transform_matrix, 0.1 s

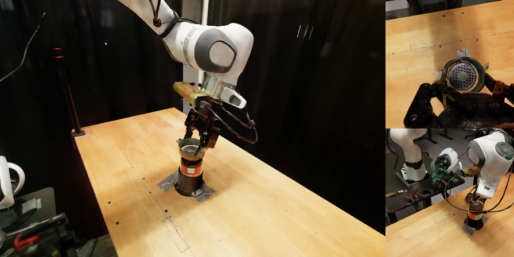R 578 86 149, -35 5 -94, 13 99 1, 84. Camera 307 -314 472, 50 73 -47, 84 -54 5
matrix: -0.928 0.129 -0.350 0.578 0.119 0.992 0.052 0.086 0.354 0.007 -0.935 0.149; gripper: 0.084

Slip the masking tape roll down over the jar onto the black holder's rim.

matrix: -0.932 0.129 -0.340 0.578 0.118 0.992 0.053 0.085 0.344 0.009 -0.939 0.121; gripper: 0.043
